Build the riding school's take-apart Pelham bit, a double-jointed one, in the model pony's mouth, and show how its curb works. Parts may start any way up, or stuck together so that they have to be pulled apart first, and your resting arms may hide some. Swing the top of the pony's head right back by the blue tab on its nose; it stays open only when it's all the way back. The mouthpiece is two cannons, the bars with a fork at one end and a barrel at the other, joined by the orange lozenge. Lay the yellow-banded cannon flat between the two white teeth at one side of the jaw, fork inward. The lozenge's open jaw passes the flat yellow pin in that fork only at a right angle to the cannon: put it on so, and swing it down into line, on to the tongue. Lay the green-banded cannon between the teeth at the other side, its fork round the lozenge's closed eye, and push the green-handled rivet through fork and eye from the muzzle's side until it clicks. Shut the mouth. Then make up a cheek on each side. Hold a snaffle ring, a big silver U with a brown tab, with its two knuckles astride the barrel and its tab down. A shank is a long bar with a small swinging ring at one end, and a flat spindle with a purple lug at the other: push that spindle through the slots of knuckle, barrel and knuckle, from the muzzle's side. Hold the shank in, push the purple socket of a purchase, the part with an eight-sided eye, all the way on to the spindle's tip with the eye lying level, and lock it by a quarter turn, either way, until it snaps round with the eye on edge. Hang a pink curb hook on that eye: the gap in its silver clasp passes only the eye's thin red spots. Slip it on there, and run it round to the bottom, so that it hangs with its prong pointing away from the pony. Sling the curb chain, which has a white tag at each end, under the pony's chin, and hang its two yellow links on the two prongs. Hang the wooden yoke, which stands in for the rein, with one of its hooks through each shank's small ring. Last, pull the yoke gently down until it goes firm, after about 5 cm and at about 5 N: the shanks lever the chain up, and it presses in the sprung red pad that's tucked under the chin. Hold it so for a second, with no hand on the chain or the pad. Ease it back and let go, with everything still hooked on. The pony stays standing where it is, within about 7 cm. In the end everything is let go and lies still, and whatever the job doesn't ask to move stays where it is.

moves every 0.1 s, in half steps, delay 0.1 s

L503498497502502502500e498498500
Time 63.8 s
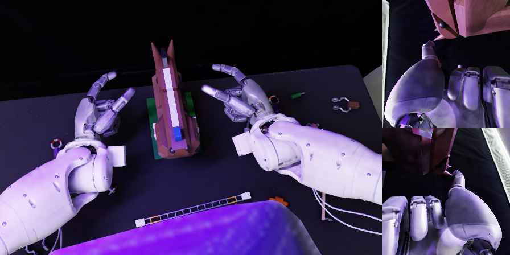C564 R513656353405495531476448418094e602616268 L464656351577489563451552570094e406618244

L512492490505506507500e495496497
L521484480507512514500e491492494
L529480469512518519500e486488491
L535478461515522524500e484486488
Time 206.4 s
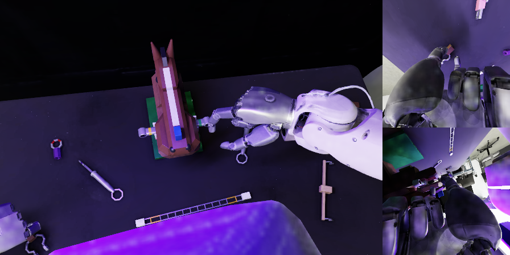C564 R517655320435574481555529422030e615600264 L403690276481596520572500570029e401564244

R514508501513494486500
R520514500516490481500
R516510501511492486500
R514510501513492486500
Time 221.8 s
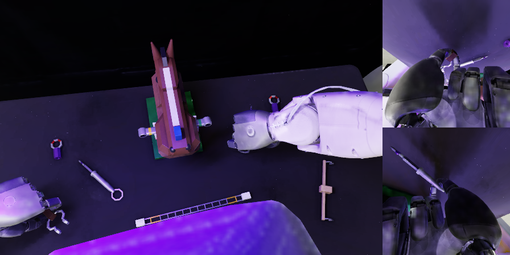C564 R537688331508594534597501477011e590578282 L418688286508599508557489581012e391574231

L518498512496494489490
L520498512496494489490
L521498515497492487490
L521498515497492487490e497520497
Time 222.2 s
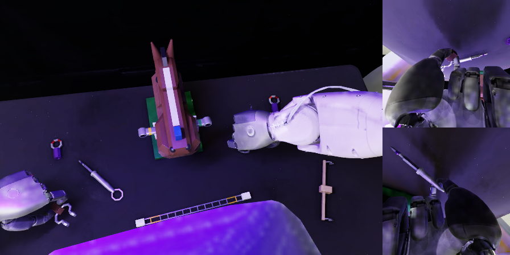C564 R537688331508594534597501477011e590578282 L423687289518598506550486585012e390577232

L521498515495492487490e497520497
L518500512496494489490
L518500512496494491490
L521498515496494489490
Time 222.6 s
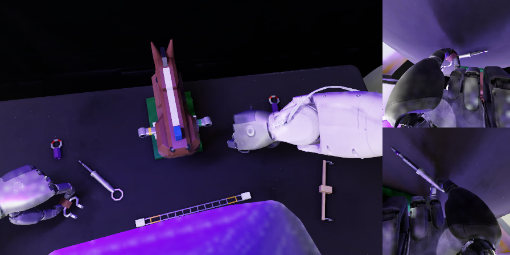C564 R537688331508594534597501477011e590578282 L427687292527596504544484588012e390580232

L521498517497494487490
L521498517495492487490
L520498512496494489490e498516498
L520498512496494489490e498518498
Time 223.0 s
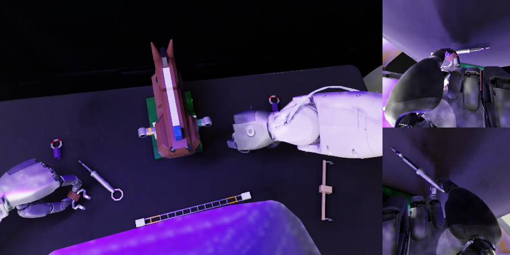C564 R537688331508594534597501477011e590578282 L431687296535594503538483591012e391583235

L520500512496492489490
L521498515496494489490
L521498515495494487490
L518500512496494489490
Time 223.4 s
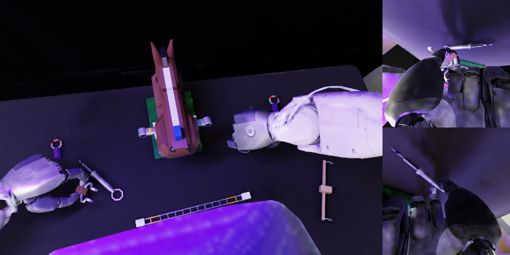C564 R537688331508594534597501477011e590578282 L436686299544590502531483593012e392586236

L518500512496494489490
L521498515497492487490
L523498515497492487490e500522498
L523498515495494487490e500524498
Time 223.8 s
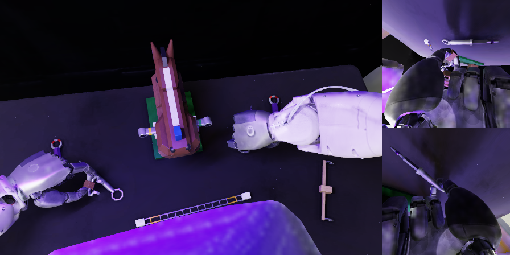C564 R537688331508594534597501477011e590578282 L441685303552585503524482595012e393589237

L516500512494494490490
L518498512496494491490
L521498515497492487490
L523498515497494487490
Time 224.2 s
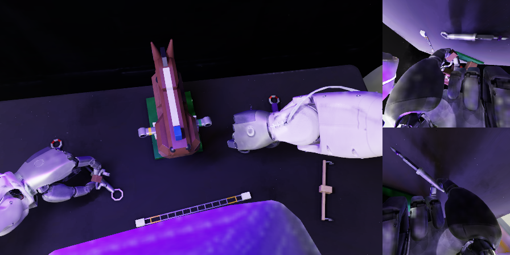C564 R537688331508594534597501477011e590578282 L445685306559581503518484597012e393593238

L523498515497494487490
L520500512496494489490e501522496
L518500510496494489490e499524494
L518500512494492489490
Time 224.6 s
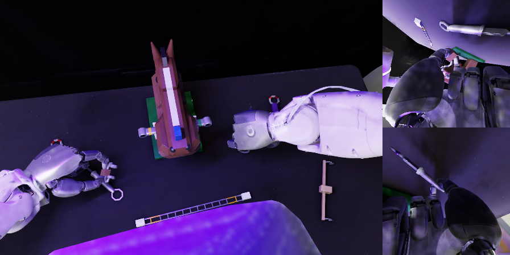C564 R537688331508594534597501477011e590578282 L450684309566575504511485598012e394597239

L523498515494492489490
L523498517497492487490
L518498512496494489490
L520498512496496489490e503524495
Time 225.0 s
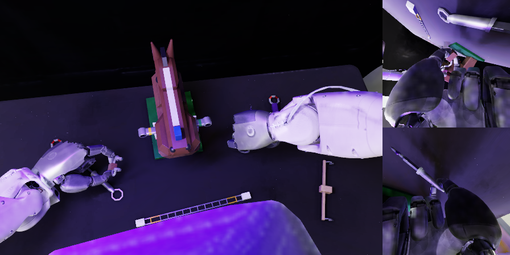C564 R537688331508594534597501477011e590578282 L454684312573569506504488599012e396601240

L521498515497494487490e504530493
L520502512495492487490
L523500515495492487490
L520498512496494491490
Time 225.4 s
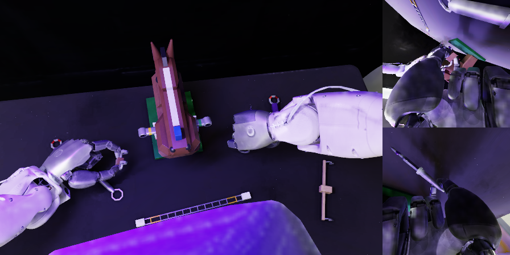C564 R537688331508594534597501477011e590578282 L458684315578562507499490600012e397605239

L518498512496494491490
L519498514496494489490e506526493
L520498512498496489490e506528491
L514500509498494491490
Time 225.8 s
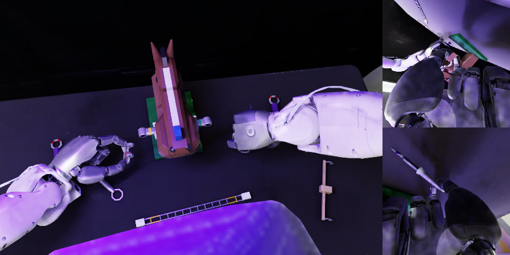C564 R537688331508594534597501477011e590578282 L463683319583555510493493600012e399609240

L514498509496494491490
L514498509498496491490
L511500506499498494490
L509500506497498495490e502518490
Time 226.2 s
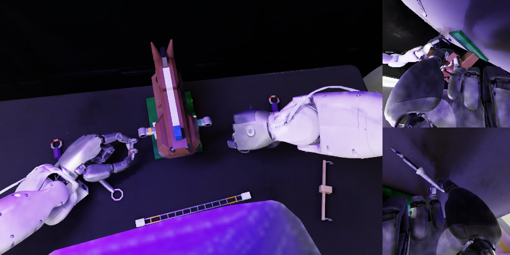C564 R537688331508594534597501477011e590578282 L465683321586550512489496599012e400612240

L511500506497496495490e503520488
L507500506499496496490
L507498506499498496490
L509498506499498496490
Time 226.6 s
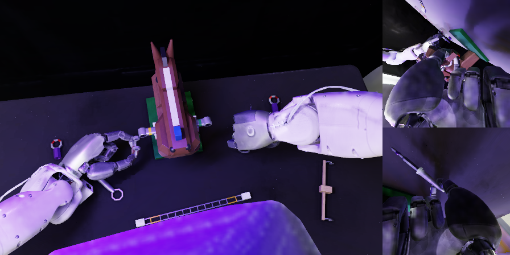C564 R537688331508594534597501477011e590578282 L467682322587548513487498599012e401615239

L509500504499498496490
L505500503499498496490e503518488
L505500503499498496490e503520486
L503502503
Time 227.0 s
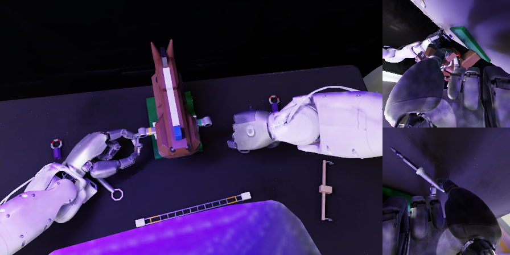C564 R537688331508594534597501477011e590578282 L469682323588545514485499599012e402617238

L505500503498498498490
L507500504499498496490
L507500504
L505498503498498498490
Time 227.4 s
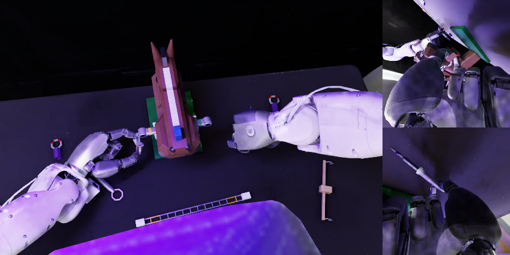C564 R537688331508594534597501477011e590578282 L470682324589543515484500599012e402619238

L505498505499496496490e503516488
L505500505e505520489
L506502501498498498490
L503500503
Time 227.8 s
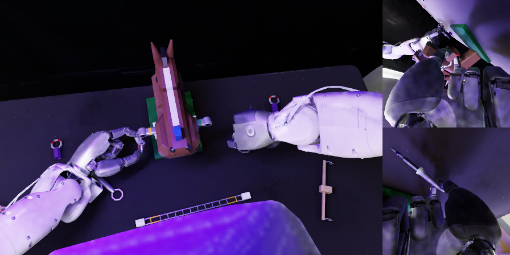C564 R537688331508594534597501477011e590578282 L471682325590541516482501598012e403621237

hold
hold
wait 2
R483496482495498503500e498496500
R447484435484490507500e492484500
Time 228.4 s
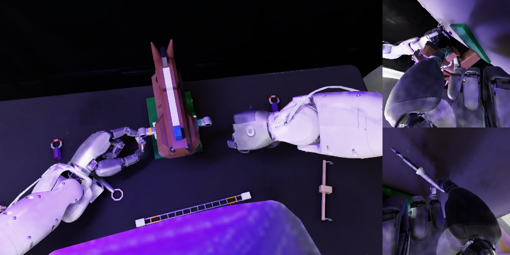C564 R536688330507594533597501477011e590577282 L471682325590541516482501598012e403622237

R414468385474480509500e485470501
R410458360467476509500e484466499
R427458365470478508500e486470499
R458470411481486504500e490478498
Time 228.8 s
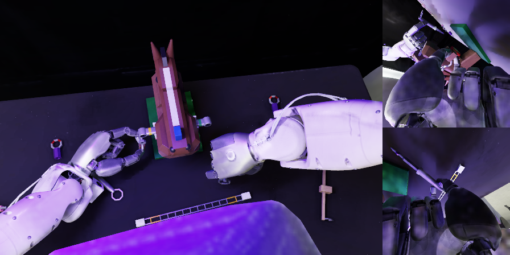C564 R519681305497599513599504490011e588572281 L471682325590541516482501598012e403622237

R484488468494494501500e494492499
R497498495
hold
hold
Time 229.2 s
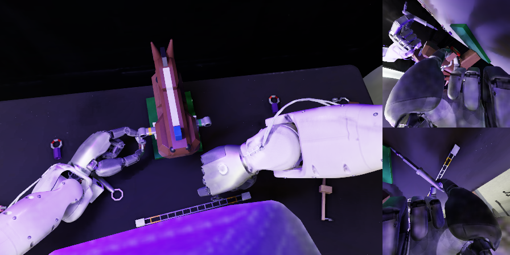C564 R516678297496600508600505494011e587570281 L471682325590541516482501598012e403622237

hold
R475494472493492494500e480498506
R426480406478474487500e439496517
R403468352467460483500e411494522
R431472373473466484500e428498513
R473488445489486494500e468500505
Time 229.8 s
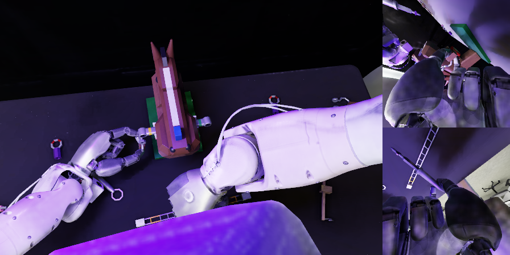C564 R503674279505600493599496512011e575569284 L471682325590541516482501598012e403622237

R494498490
hold
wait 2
R476482524516500503500e495484497
R422434575553498511500e482454488
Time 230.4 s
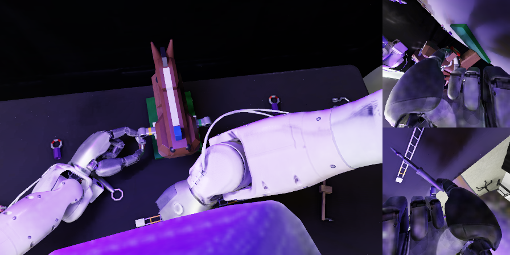C564 R499673272508599488598494518011e571569285 L471682325590541516482501598012e403622237

R385388604577498521500e476436480
R406396576561498519500e481448482
R461454528525500507500e492478492
R495492505
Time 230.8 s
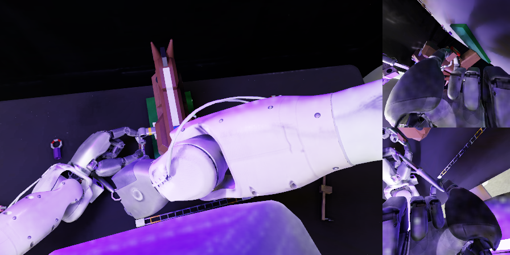C564 R480654289496595532598498517011e567558281 L471682325590541516482501598012e403622237

hold
hold
hold
R500508502
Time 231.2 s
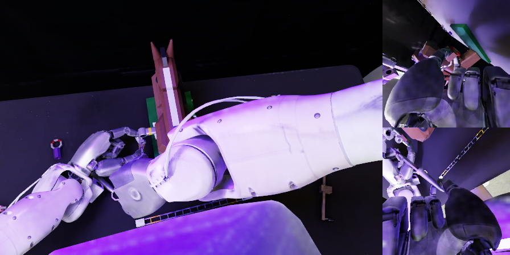C564 R479653289496594534599498517011e567558281 L471682325590541516482501598012e403622237

R499514504
R499514504
R499512504
R499510504
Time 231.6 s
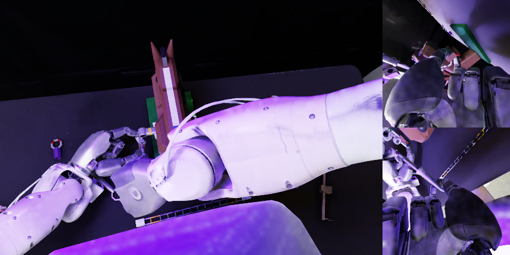C564 R479656290496594534599498517011e566559282 L471682325590541516482501598012e403622237

R499510504
R499508504
R500508502
R498508502
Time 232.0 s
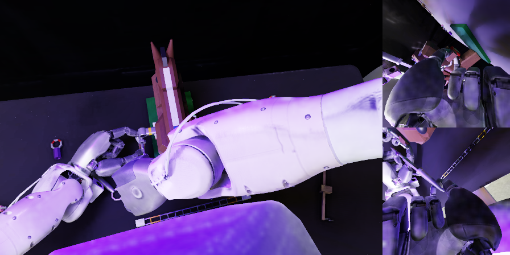C564 R479658291496594534599498517011e566560282 L471682325590541516482501598012e403622237

R498506502
R500506502
R500506502
R500506502
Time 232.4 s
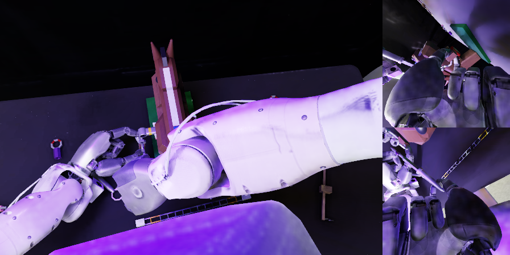C564 R479659291496594534599498517011e565561283 L471682325590541516482501598012e403622237

R500508502
R498508502
R498506502
R500506502e507512504
